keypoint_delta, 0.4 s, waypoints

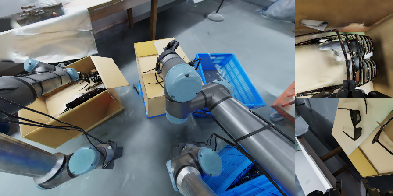R 76 299 396, -2 42 91, -49 79 -37, 34. L -551 640 511, 36 86 37, 81 -48 33, 5. Camera 1108, 0 89 45, 100 0 0

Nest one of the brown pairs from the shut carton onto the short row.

R500500500502496502498503498 L502509500497502498505497502
